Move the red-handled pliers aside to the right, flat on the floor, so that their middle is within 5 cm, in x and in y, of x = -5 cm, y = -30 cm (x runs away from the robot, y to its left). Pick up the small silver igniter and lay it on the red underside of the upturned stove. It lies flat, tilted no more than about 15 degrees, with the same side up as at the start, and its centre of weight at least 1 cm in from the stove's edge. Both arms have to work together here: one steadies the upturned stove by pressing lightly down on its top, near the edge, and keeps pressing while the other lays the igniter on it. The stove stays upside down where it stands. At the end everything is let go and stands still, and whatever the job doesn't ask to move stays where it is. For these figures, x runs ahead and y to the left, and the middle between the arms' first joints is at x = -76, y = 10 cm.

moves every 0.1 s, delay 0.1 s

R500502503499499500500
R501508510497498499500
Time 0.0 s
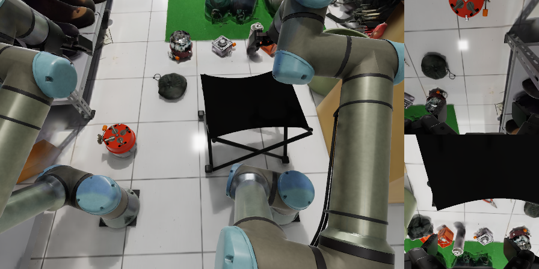C561 R551626394502586551400504498087 L403626390502586550400502501088

R501517520494495498500
R501527531490492497500
R500538540487489496500
R498550547484488495500
R495561549483486494500
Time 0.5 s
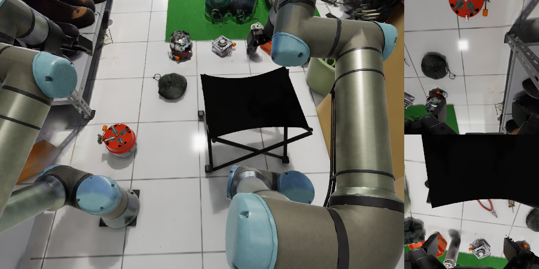C561 R551640408502593536401507485087 L403626390502586550400502501088

R491572551482484494500
R487581549481482493500
R483590545480481493500
R480595538480481493500
R478597530481481494500
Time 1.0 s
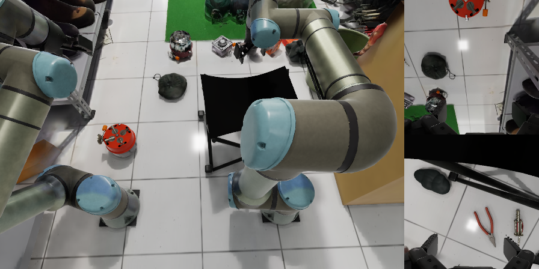C561 R544677428507599508411509456087 L403626390502586550400502501088

R478596523481482495500
R478591516483483495500
R481582509485485496500
R483570503488487496500
R488554500490490497500
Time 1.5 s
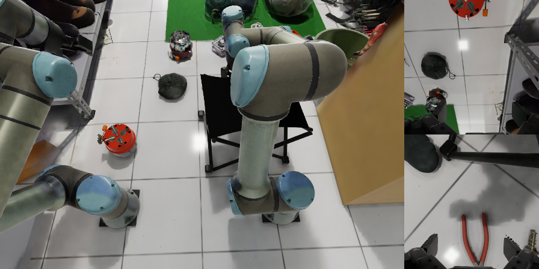C561 R535717435516598485425502434087 L403626390502586550400502501088

R492533500494494498500
R497514500498497499500
R499503501
hold
hold
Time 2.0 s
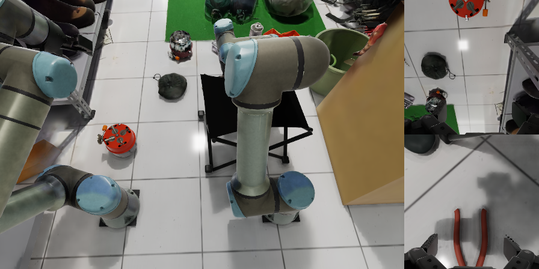C561 R533725434519597482429500430087 L403626390502586550400502501088

hold
R500502499500500500485
R500505499500500500485
R501508498500499500486
R501509498
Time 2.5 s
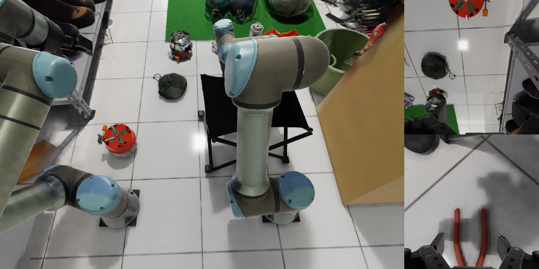C561 R533726434519597482429501430072 L403626390502586550400502501088

R502509497
R502509498
R502508498
R502507498
R502506498
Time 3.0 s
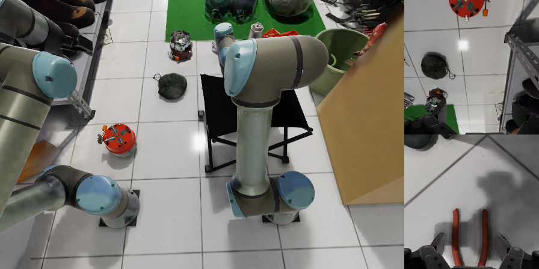C561 R534729434519597482430501429072 L403626390502586550400502501088

R502505498
R501504499
R501504499
R501503499
R501502499
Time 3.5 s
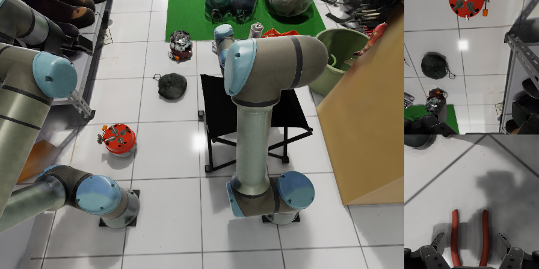C561 R534731433519597482430501429072 L403626390502586550400502501088

R501501499499500500460
R501501500499500500460
R501501500500500500460
R501500500500500500460
R500500500500500500460
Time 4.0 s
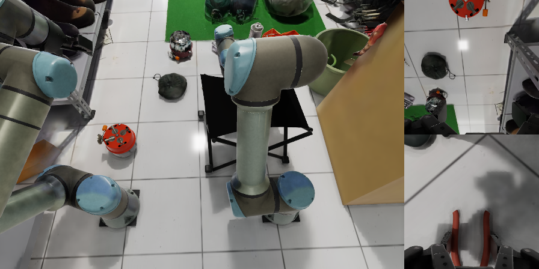C561 R534731434519597482430501429055 L403626390502586550400502501088

R500500499499500500460
R500500500500500500460
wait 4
R499495501
R498489502
R497484504
R496483504
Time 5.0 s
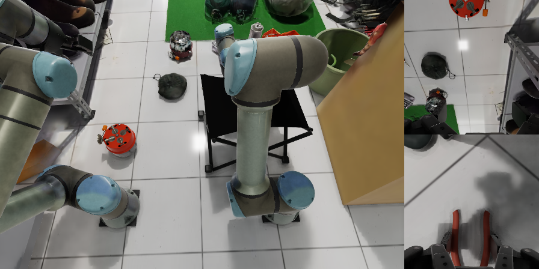C561 R534728434519596481430500429054 L403626390502586550400502501088

R497489503
R498494502
R499498501
R499498501
hold
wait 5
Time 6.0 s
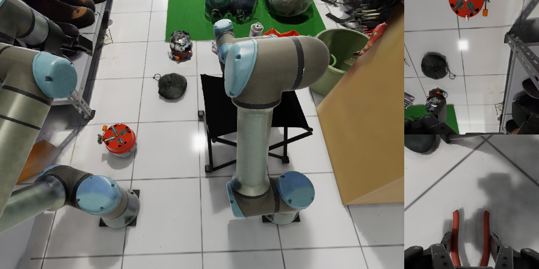C561 R533725434519597482430500429054 L403626390502586550400502501088

R503500503
R513500512500496501490
R528501524501492501490
R544503536501487501490
R556503543501485501490
R567503546500483501490
R575503546500482500490
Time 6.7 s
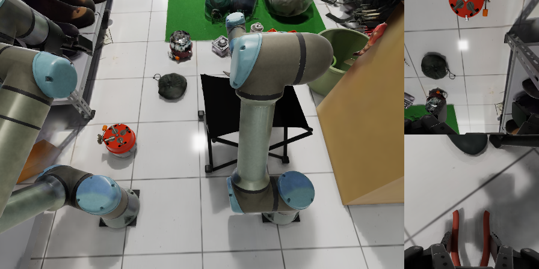C561 R552725451520597487444500417054 L403626390502586550400502501088

R580503543500481499490
R580503538500482499490
R576503531499484499490
R567503524499486499490
R554502517499489498490
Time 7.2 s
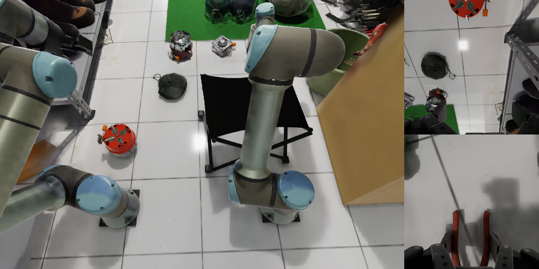C561 R585726468524597492469500405054 L403626390502586550400502501088

R535502510499493499490
R516502504499497499490
R505502501
R501502499
R500502499
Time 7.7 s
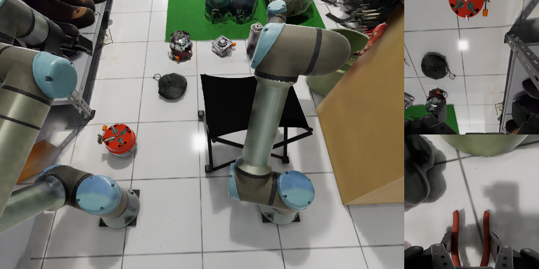C561 R594726471525596493475500403054 L403626390502586550400502501088

R500502499
R500502499
R500502499
R500502499
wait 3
R500505500
R500509500
R500508500
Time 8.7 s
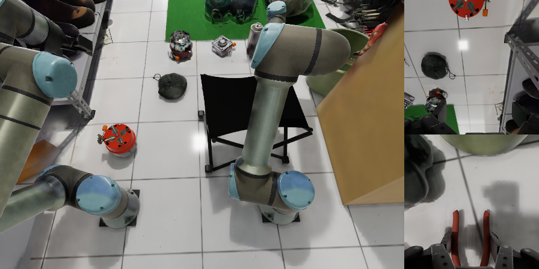C561 R594728471525596493475500403054 L403626390502586550400502501088

R500506500
R500505500
R500505500
R500504500
R500503500
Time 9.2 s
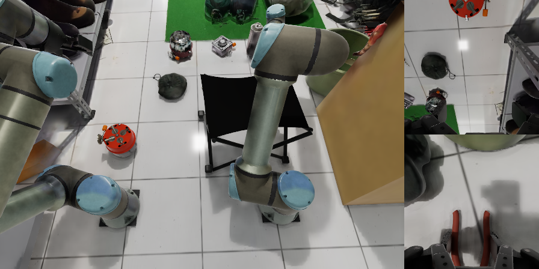C561 R594730471525596493475500403054 L403626390502586550400502501088

R500502500
R500501500500500500520
R500500500500500500520
R500500500500500500520
R500500500500500500513
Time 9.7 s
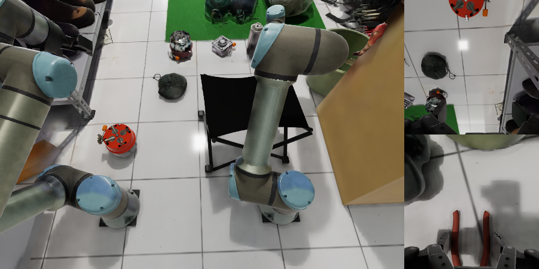C561 R594731471525596493475500403073 L403626390502586550400502501088

hold
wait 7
R500495500
R500491500
R500487500
R501485502
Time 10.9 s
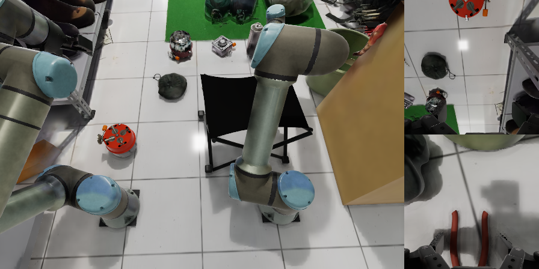C561 R594729471525596493475499403074 L403626390502586550400502501088

R501484502
R501484502
R500489501
R500494501
R500497501
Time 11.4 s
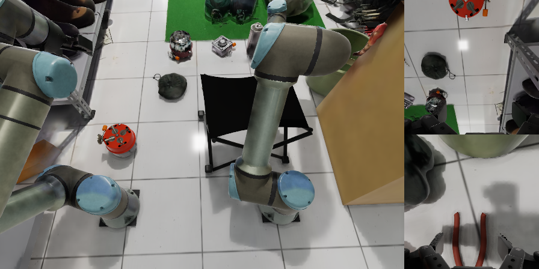C561 R594724471525596493475499403074 L403626390502586550400502501088

R501497501
R501497501
R501498501
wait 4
R497500499
R489500498501502501500
R477501497501505501500
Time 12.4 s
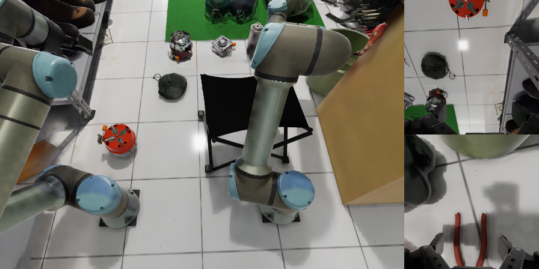C561 R593723471525596493474500403074 L403626390502586550400502501088

R463502495501508502500
R452503492500511502500
R443503488500513502500
R436503485499514502500
R430502481499515502500
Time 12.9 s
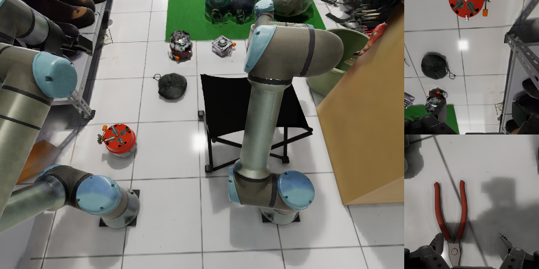C561 R572724467521597490458500409074 L403626390502586550400502501088

R427501477498517502500
R425501472498518501500
R425501468498519500500
R426500465498519499500
R430500463497519498500
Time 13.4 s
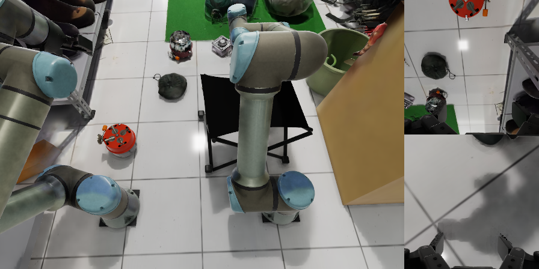C561 R540724453516597482434497425074 L403626390502586550400502501088

R434499461496518497500
R439499460496517497500
R445498461497516497500
R452498463497514496500
R460499467498512496500
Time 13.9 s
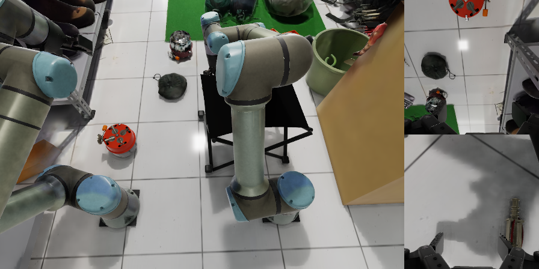C561 R514723436515595473417498444074 L403626390502586550400502501088

R468499472498510496500
R477499479499508498500
R485500486498505499500
R493500493
R497501497
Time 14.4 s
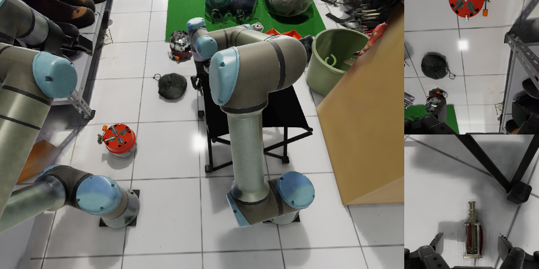C561 R504722427516594469411500454074 L403626390502586550400502501088

R499502499
R499502499
R499502499
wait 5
R500502500500500500478
R500505500500500500478
R500507500500500500479
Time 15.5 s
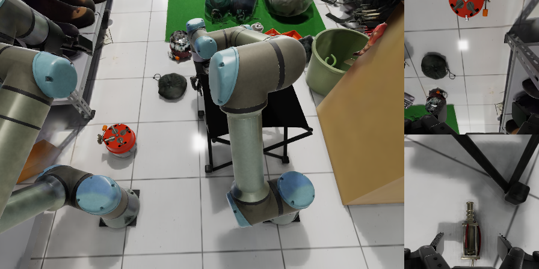C561 R504723427516594469411500454058 L403626390502586550400502501088

R501507500500501499495
R501507499
R501507498
R501507497
R502507497
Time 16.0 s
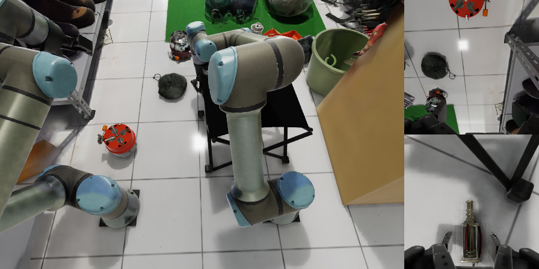C561 R504726426516594469411500455052 L403626390502586550400502501088

R502507498
R502506499
R502504499
R502503499
R502503499
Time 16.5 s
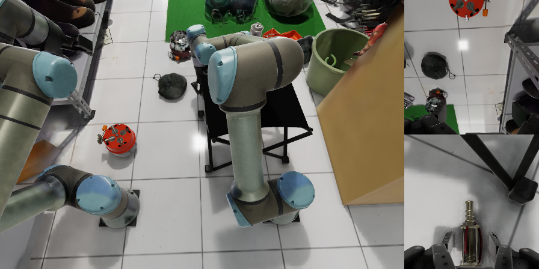C561 R505729425516594469411500455052 L403626390502586550400502501088

R501502500
R501502500
hold
R501500501500499500460
R501499500500499500460
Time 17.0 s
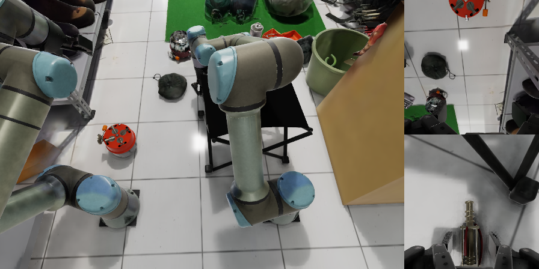C561 R505730425516594469411500455051 L403626390502586550400502501088

R501499500500500500460
R501499500500500500464
R500499500500500500480
R500499500500500501483
R500499500501500500483
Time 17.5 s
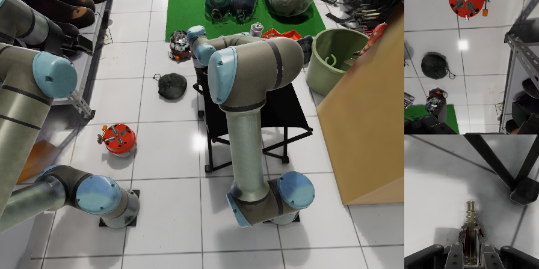C561 R505730425516594469411500454018 L403626390502586550400502501088

R500500500501500500483
hold
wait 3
R499495502
R498489504
R497484506
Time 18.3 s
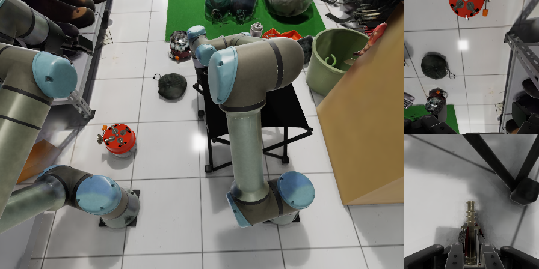C561 R505728425516594469411500454018 L403626390502586550400502501088

R497483506
R498489504
R499494502
hold
hold
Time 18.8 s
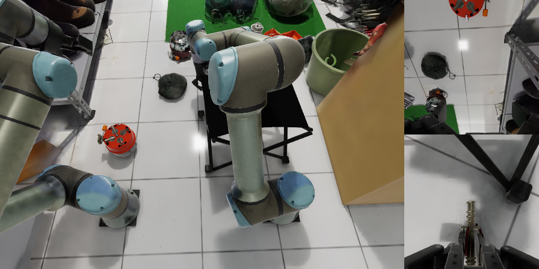C561 R504724427516594470411501454018 L403626390502587550400502502088

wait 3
L504507500498502501500
L514525500493508506500
L528552497486516512500
L539577490480525519500
L544594480475533525500
L543601468472540531500
L536600458470544535500
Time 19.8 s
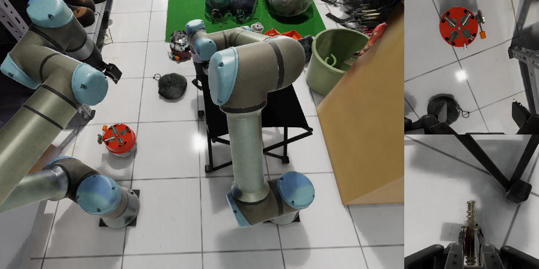C561 R504724427516594470411501454017 L419660385489597521412480544088

L524593451470547538500
L511580450471549540500
L498564454474549540500
L489546463477546539500
L484531473481541536500
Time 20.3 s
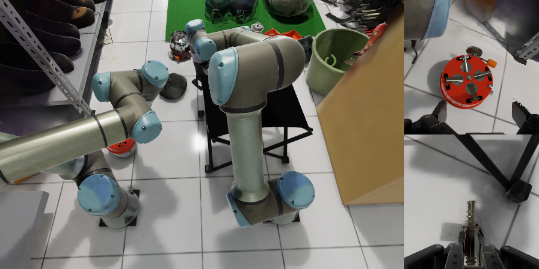C561 R504724427516594470411501454017 L424694364440580505483481597088

L484518483484535532500
L487510491489526525500
L492504496493516516500
L496501499497507507500
L499500500499502502500
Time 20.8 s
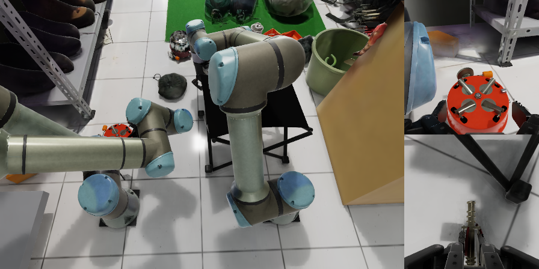C561 R504724427516594470411501454017 L419699359421558519523500597088

hold
hold
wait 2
L500502500500500500460
L500503500500500500460
L500504500500500500460
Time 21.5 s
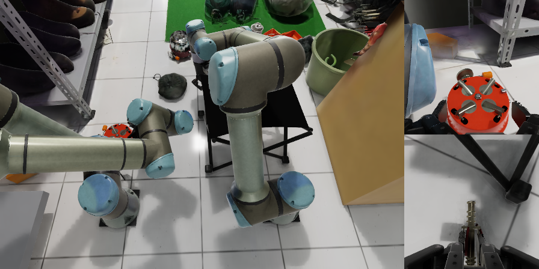C561 R504724427516594470411501454017 L419699359420557519524500597070

L500503500500500500460
L500503500500500500460
L500503500500500500460
L500503500500500500465
L500503500500500500481
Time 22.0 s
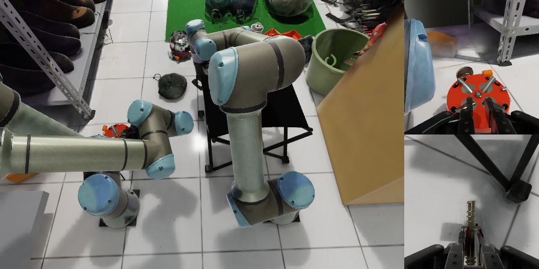C561 R504724427516594470411501454017 L419701359420557519524500597007

L500503500500500500493
L500503501
L500503501
hold
L500502500
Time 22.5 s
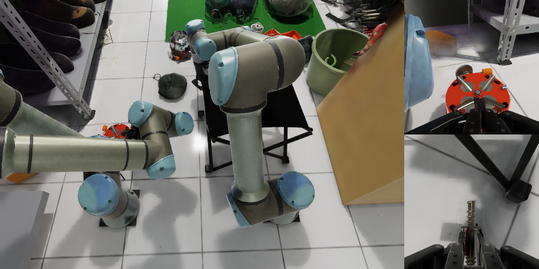C561 R504724427516594470411501454017 L419702360420557519524500597000

hold
L500502500
L500502500
L500503500
L500502500
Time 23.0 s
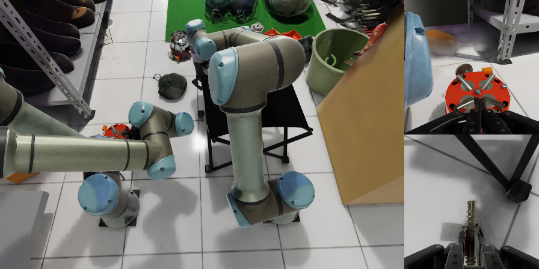C561 R504724427516594470411501454017 L419702360420557519524500597000

hold
hold
hold
hold
L500501500
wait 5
L500502500
hold
hold
L500500500
L500500500
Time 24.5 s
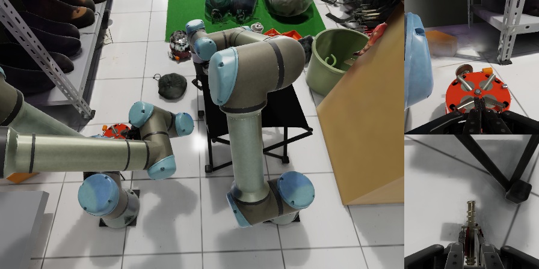C561 R504724427516594470411501454017 L419702360420557519524500597000

hold
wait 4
L500501500
hold
L500502500
hold
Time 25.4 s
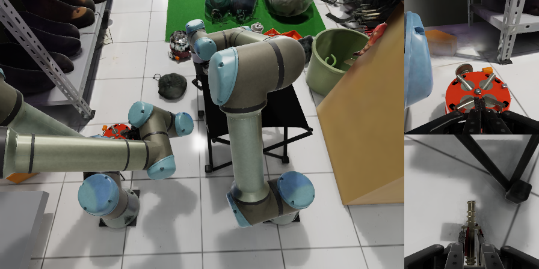C561 R504724427516594470411501454017 L419702360420557519524500597000

hold
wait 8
R489496500
R458485496501499500490
R414469487502498500490
R375455469503497500490
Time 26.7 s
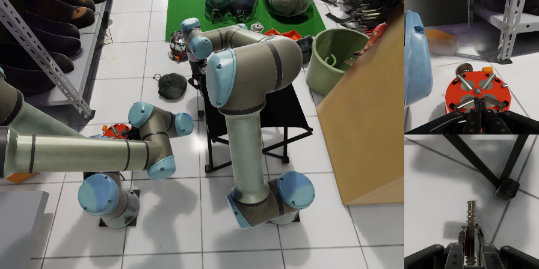C561 R491719425516594471412501453017 L419703360420557519524500597000

R352443447504497500490
R400462458503498500490
R402459443502498501490
R400455424501497501490
R410459432501497501490
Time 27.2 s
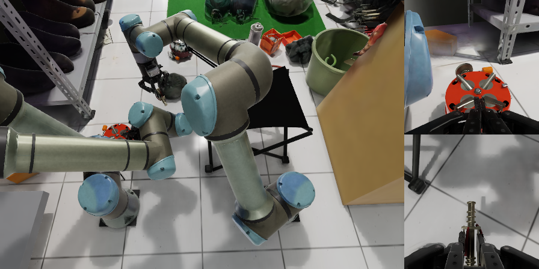C561 R438696399516596476414502449017 L419703360420557519524500597000

R430465432501498500490
R444470436
R443468433501499500490
R476487469
R495498492
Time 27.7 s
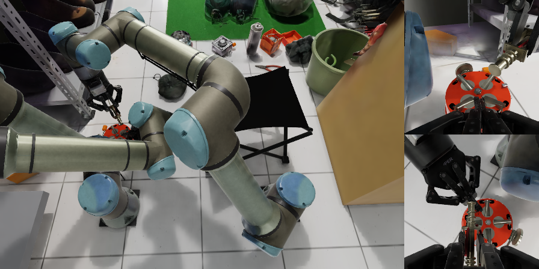C561 R414683371517596478415503448017 L419703360420557519524500597000

R500502500
R500502501
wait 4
R495516490498494500490
R486545471494484498490
R483558461492480498490
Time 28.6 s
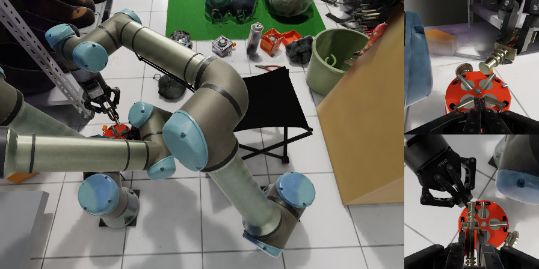C561 R412688368519595477419502442017 L419703360420557519524500597000

R489540473494487498490
R497513491498496500490
hold
hold
hold
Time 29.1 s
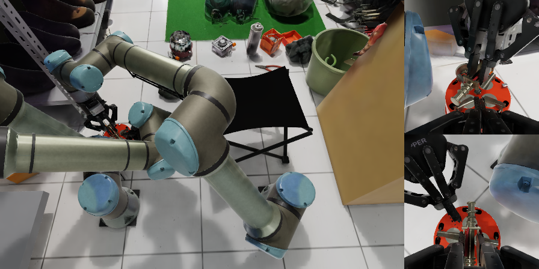C561 R409699361523594475426500433017 L419703360420557519524500597000

hold
R500504499
R500508499
R500508499
R500507499
R500506499
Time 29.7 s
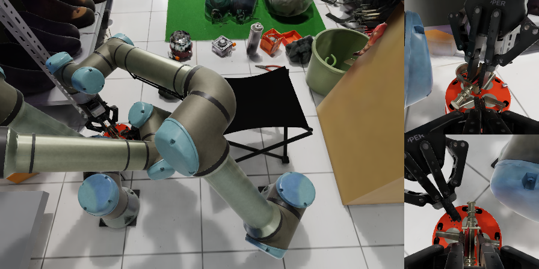C561 R410701361523594475426500433017 L419703360420557519524500597000

R500507500
R500506500
R500505500
R500504499
R500503500500500499525
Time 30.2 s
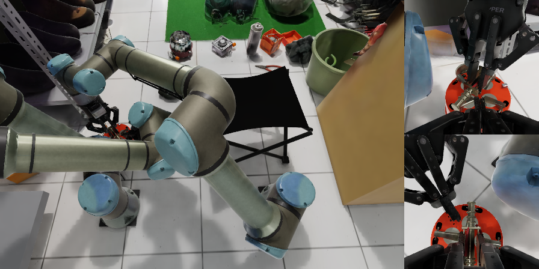C561 R409702361523594475426500433017 L419703360420557519524500597000

R500502500500500499525
R500501500500500500525
R500501500500500500515
hold
hold
